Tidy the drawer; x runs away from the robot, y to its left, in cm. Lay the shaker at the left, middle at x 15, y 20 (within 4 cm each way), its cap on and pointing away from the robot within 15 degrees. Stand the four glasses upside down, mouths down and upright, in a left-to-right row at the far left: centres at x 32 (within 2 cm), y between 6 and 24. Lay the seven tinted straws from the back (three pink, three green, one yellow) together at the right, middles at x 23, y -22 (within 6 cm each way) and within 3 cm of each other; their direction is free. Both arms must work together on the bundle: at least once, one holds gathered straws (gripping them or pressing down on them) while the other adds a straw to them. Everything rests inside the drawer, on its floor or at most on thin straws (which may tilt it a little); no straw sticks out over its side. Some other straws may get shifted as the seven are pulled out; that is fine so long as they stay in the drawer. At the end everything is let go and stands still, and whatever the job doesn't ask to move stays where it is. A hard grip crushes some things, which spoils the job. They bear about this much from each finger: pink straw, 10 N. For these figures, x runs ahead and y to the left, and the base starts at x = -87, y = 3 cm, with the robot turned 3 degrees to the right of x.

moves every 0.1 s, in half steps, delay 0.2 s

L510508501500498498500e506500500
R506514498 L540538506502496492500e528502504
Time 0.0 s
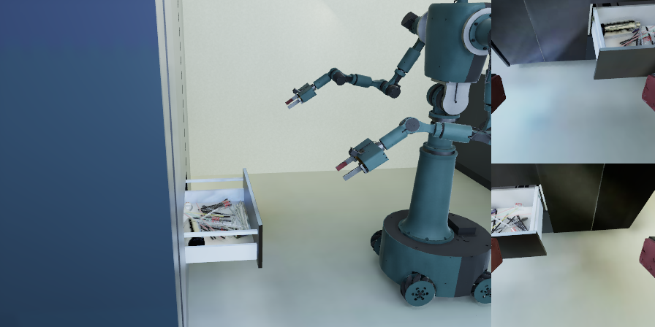C519 R552613809419559498498500600086e681590820 L580628604419559494494502600086e712596607 E500548

R506514498 L574566508507492486500e554504507
R504508500 L610590512509486478500e578502510
R502506500 L643606514509480474500e597498513
R502504500 L670608513509476472500e613490516
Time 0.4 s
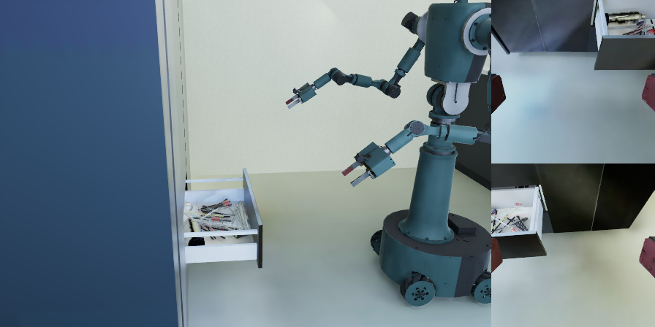C519 R552613810419559498498500600086e681590820 L592639605425566492486497599086e722596608 E500548

L692606512510474470500e625480517
L702592513509470472500e629468517
L710576511509468472500e629456519
L710556509507468474500e623446518
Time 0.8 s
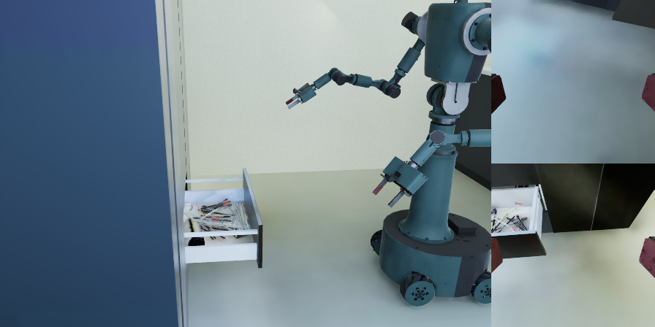C519 R552613810419559499498500600086e681590820 L630659607441579483463492593086e745592612 E500548

L702538507505468476500e613440516
L688526506503470478500e601436515
L660510504501474482500e583438514
L634502503499478486500e567444512
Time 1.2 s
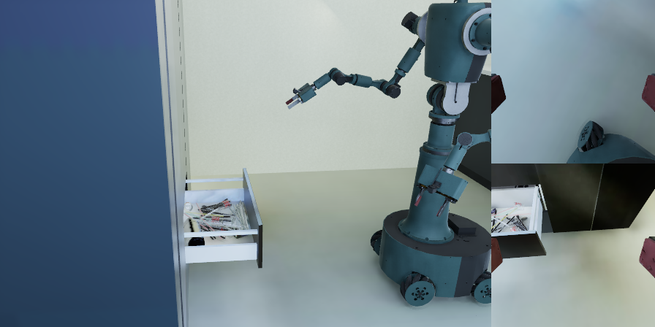C519 R552613810419559499498500600086e681590820 L671667608460588475439495579086e768581616 E500548

L600498501499484490500e550454509
L560498503500492494500e530472504
L528502503e512488501
L510502503
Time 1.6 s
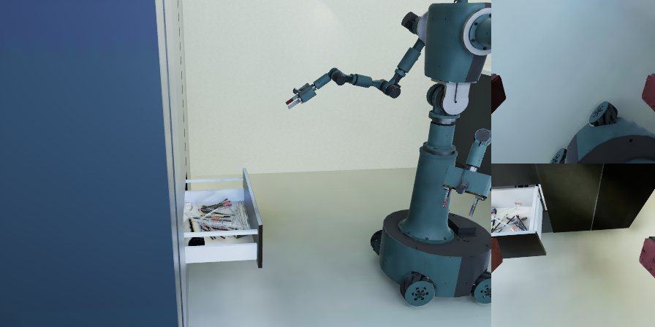C519 R552613810419559499498500600086e681590820 L692667608470591470428499569086e779572618 E500548

L506502502
L508502504
L508502504
L506504504
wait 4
B505500498
B510501495
B514501493
B517501493
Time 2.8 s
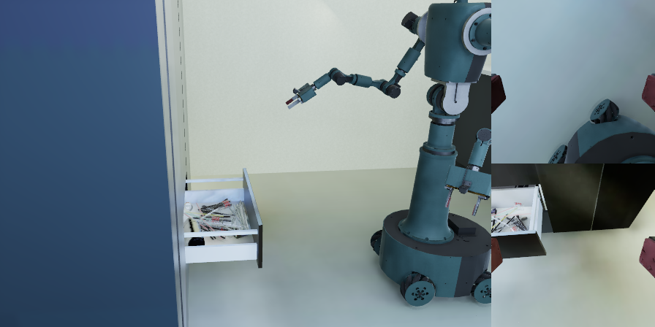C519 R552613810419559499498500600086e681590821 L692667608470591470428499570086e779571618 E500548

B518501491
B518502491
B518502491
B518502491
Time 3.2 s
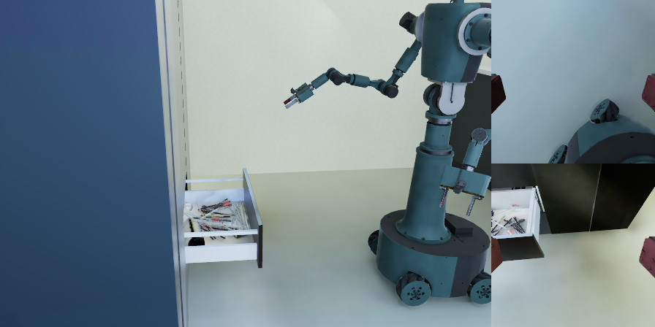C519 R549613812419559500500500600086e678590821 L686667608470591471429499571086e773571617 E500548

B518502491
B519502491
B519502491
B519502491
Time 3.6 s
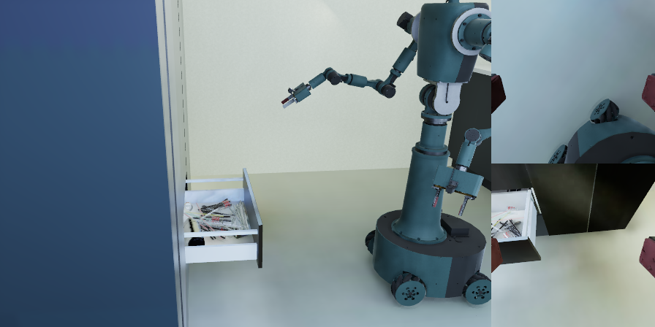C519 R546613815419559501501500600086e675590821 L679667608469591471431499572086e767571615 E500548

B518502491
B518502491
B518502491
B518502491
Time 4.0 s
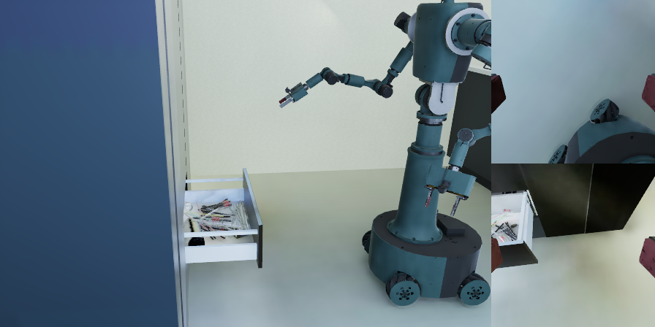C519 R543613817419559503503500600086e672590821 L672667609469591472432499573086e760571614 E500548

B518502491
B518502491
B518502491
B518502491
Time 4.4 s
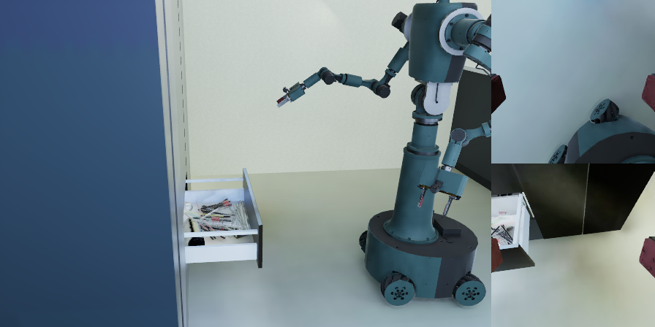C519 R540613820419559504505500600086e669590822 L665667609468591472433499574086e753571613 E500548

B518501491
B518501491
B519501491
B519501491
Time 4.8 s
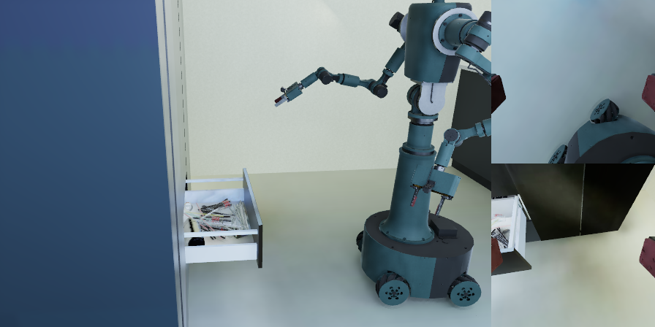C519 R537613823419559506507500600086e666590822 L659667610468591473435499576086e747571612 E500548

B519501491
B518501491
B518501491
B518501491
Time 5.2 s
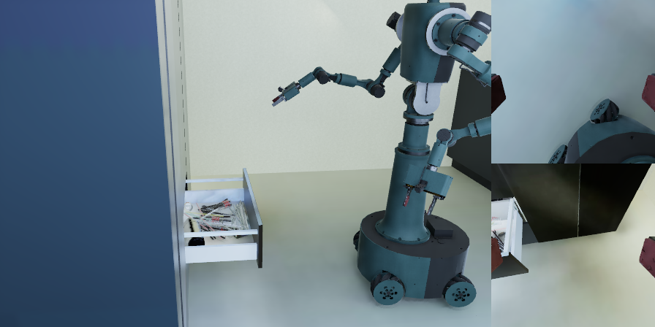C519 R534613825419559507508500600086e663590823 L652667610467591474436499577086e740571611 E500548

B518501491
B519500491
B519500491
B519500491
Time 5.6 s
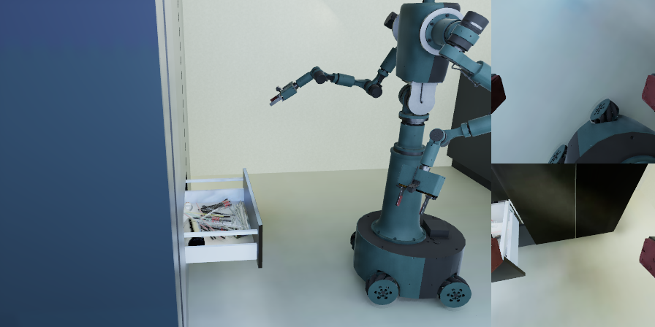C519 R531613828420559508510500599086e660590823 L645667611467591474437499578086e733571610 E500548

B518500491
B518500491
B518500491
B518501491
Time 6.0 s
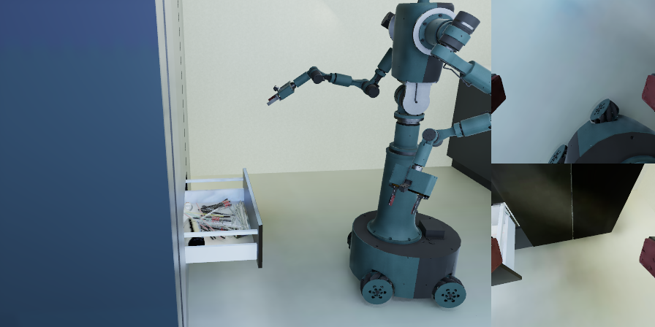C519 R528613831420559510512500599086e657590824 L638667612466591475439499579086e726571609 E500548

B519501491
B519501491
B519500491
B518500491
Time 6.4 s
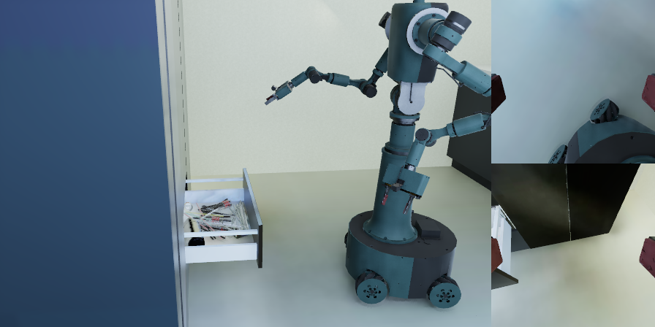C519 R525613834420559511514500599086e654590824 L632667613466591475440499580086e720571609 E500548

B518500491
B518500491
B518501491
B519501491
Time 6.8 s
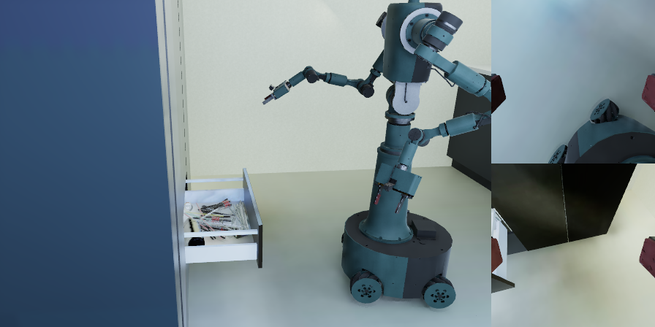C519 R523613837420559513515500599086e651590825 L625667614465591476442499581086e713571608 E500548

B519501491
B519500491
B518500491
B518500491
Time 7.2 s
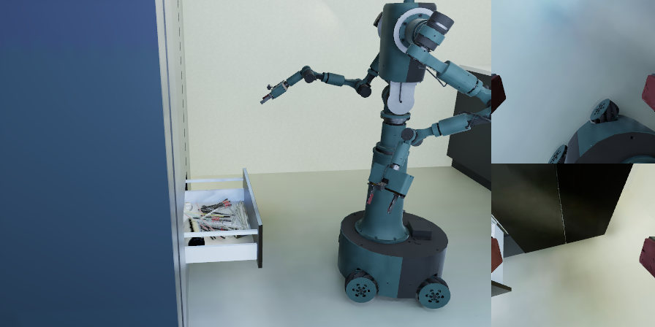C519 R520613840420559514517500599086e648590826 L618667615465591477443499582086e706571608 E500548

B518500491
B518501491
B519501491
B519501491
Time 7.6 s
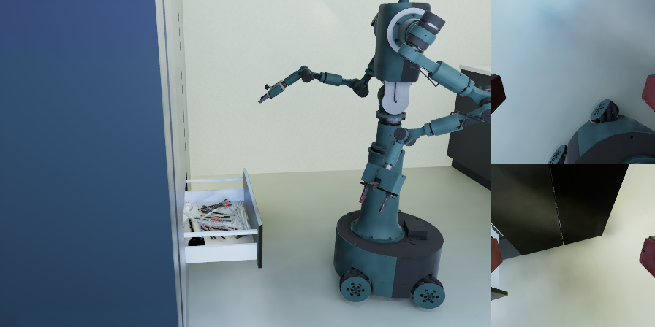C519 R517613844421559516519500598086e646590827 L612667617465591477445499583086e699571608 E500548

B519500491
B519500491
B518500491
B518500491
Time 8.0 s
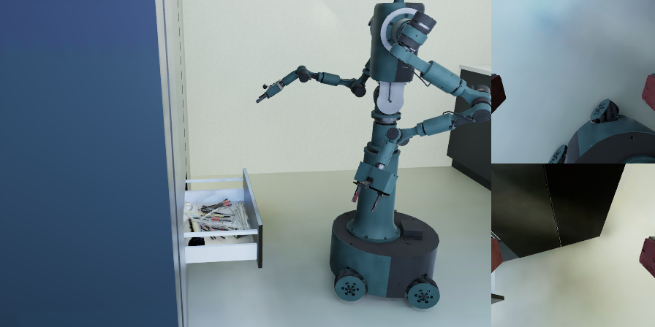C519 R515613847421559517521500598086e643590828 L605667619464591478446499584086e692571608 E500548

B518501491
B518501491
B519501491
B519500491
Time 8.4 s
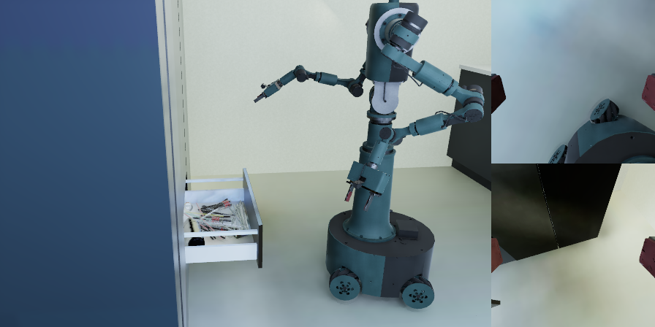C519 R512613850421559518522500597086e640590829 L599667620464591478448499585086e686571608 E500548

B519500491
B518500491
B518500491
B518501492
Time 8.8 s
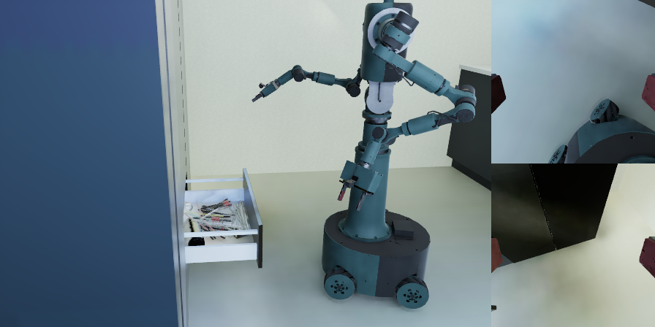C519 R510613853422559520524500597086e637590830 L592667622463591479449499586086e679571609 E500548

B518501491
B519501491
B519500491
B519500491
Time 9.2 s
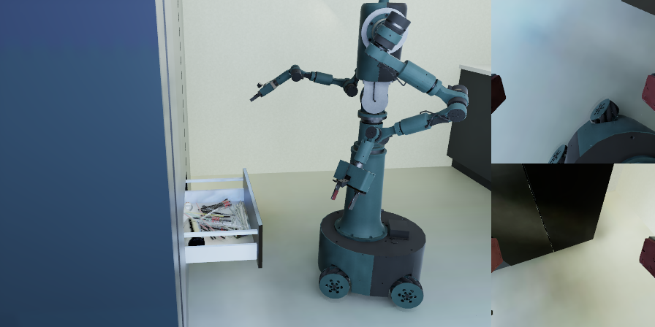C519 R507613857422559521526500597086e634590831 L586667624463591480451499587086e672571609 E500548

B519500491
B518501491
B518501491
B518501491
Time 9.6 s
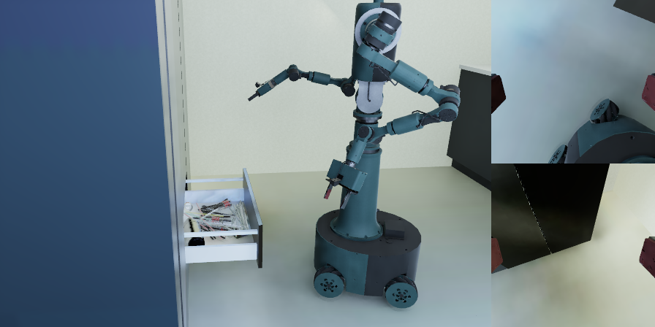C519 R505613860422559523528500596086e631590832 L579667626463591480452499588086e666571609 E500548

B518500491
B519500491
B519500491
B519501491
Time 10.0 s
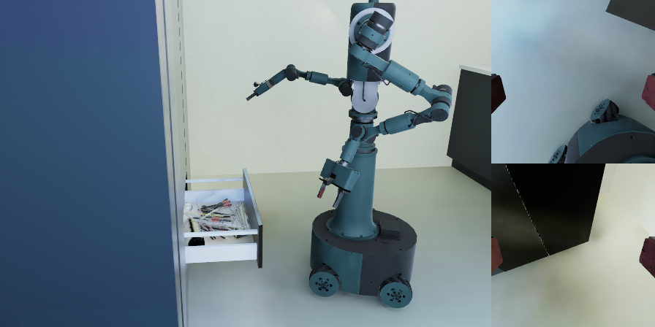C519 R503613864423559524529500596086e629590833 L573667628462591481454499589086e659571610 E500548

B519501491
B518501491
B518500491
B518500491
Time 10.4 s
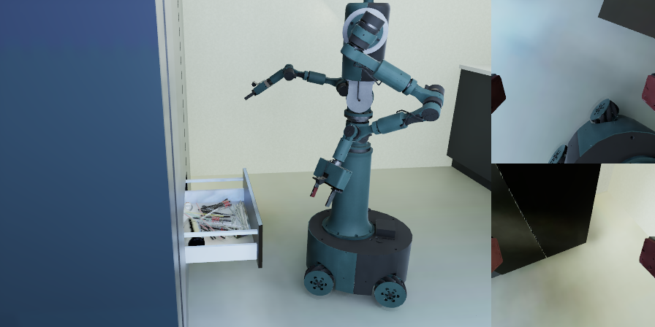C519 R500613867423559525531500595086e626590835 L566667630462591482455499589086e652571611 E500548

B519500491
B519501491
B519501491
B519501491
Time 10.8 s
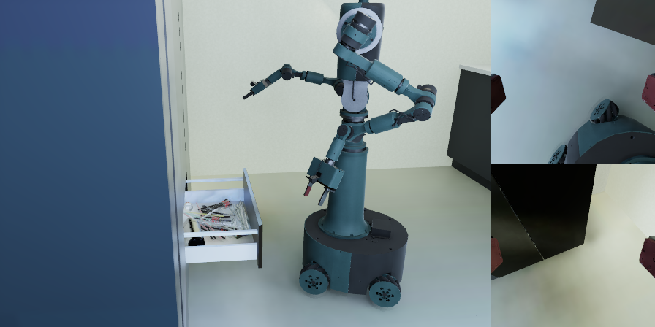C519 R498613871424559527533500595086e623590836 L560667633462591482457499590086e645571612 E500548

B518500491
B518500491
B518500491
B519501491
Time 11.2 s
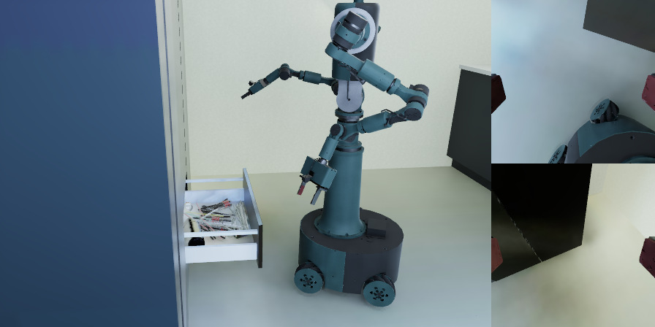C519 R496613874424559528534500594086e620590837 L554667635461591483458499591086e639571613 E500548

B519501491
B519501491
B519501491
B518500491
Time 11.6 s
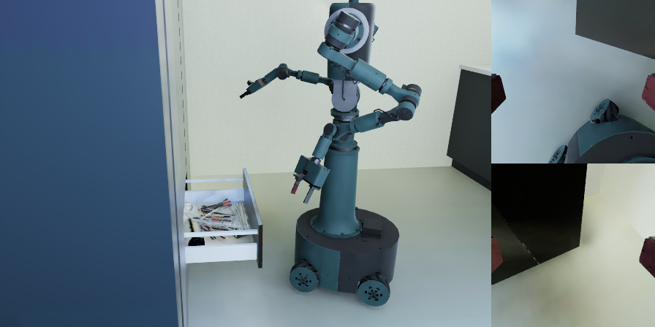C519 R494613878425559529536500593086e618590839 L547667638461591484460499592086e632571614 E500548

B518500491
B518500491
B519501491
B519501491
